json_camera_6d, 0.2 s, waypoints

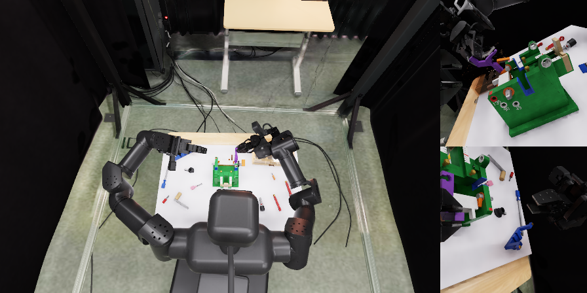R 101 16 1325, -88 32 36, 1 -73 68, 9. L -83 21 1286, 89 19 42, -42 -4 91, 15. Camera 1337, 1 -46 -89
{"right": {"position": [0.101, 0.016, 1.325], "rotation": [-0.480, -0.600, -0.640, 0.009, -0.733, 0.680], "gripper": 0.009}, "left": {"position": [-0.083, 0.021, 1.286], "rotation": [-0.194, 0.980, -0.043, -0.420, -0.043, 0.906], "gripper": 0.015}}

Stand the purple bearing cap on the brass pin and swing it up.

{"right": {"position": [0.101, 0.018, 1.328], "rotation": [-0.482, -0.602, -0.637, 0.010, -0.731, 0.683], "gripper": 0.000}, "left": {"position": [-0.083, 0.021, 1.286], "rotation": [-0.194, 0.980, -0.043, -0.419, -0.043, 0.907], "gripper": 0.014}}
